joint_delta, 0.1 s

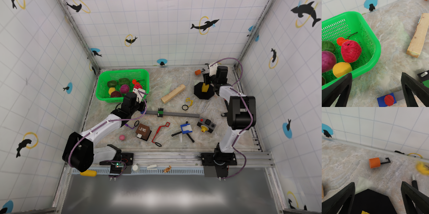R joints -1 106 67 11 -11 -11, 534 -286 156, 87 16 -46, 23 -97 10, 59. L joints -28 70 38 -2 -9 5, 340 159 154, 81 -23 -54, -37 -91 -16, 63. Camera -177 1 945, 50 4 -87, 1 -100 -4

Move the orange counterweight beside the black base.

R487588630407446458499 L474570561531525530499
